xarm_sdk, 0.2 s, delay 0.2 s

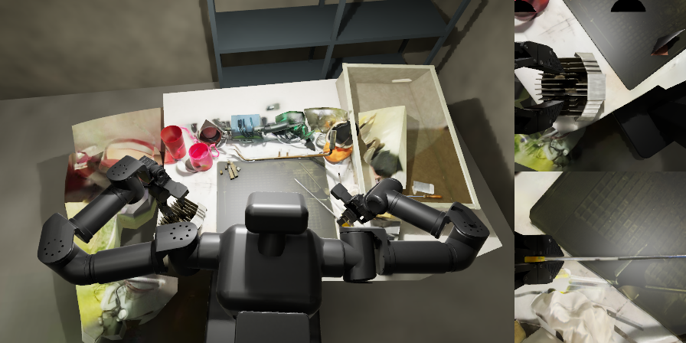R 257 -321 20, 9 10 -99, 69 -72 -1, 7. L 232 361 173, -8 -10 -99, -85 52 1, 49. Camera -190 30 1275, 47 2 -88, 4 -100 0
right.set_servo_cartesian([257.2, -321.4, 19.7, -179.5, -7.9, 43.7])
right.set_gripper_position(55)
left.set_servo_cartesian([232.1, 361.5, 173.2, 179.3, -7.4, -121.3])
left.set_gripper_position(385)

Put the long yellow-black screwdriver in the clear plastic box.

right.set_servo_cartesian([254.6, -299.9, 42.3, -179.5, -7.8, 43.6])
right.set_gripper_position(0)
left.set_servo_cartesian([232.1, 361.5, 173.1, 179.4, -7.3, -121.3])
